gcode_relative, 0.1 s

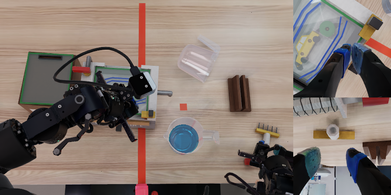R 175 -325 46, 60 -17 -78, 28 96 0, 28. L 250 15 157, 23 -40 -89, -89 -46 -1, 3. Camera 44 -13 896, 29 0 -96, -1 -100 0

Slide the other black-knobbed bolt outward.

T1 G91 G1 X0.0 Y0.0 Z0.0 A0.0 B0.0 C0.0 S29.3
T2 G91 G1 X0.5 Y0.3 Z-0.1 A0.0 B0.0 C0.0 S3.4
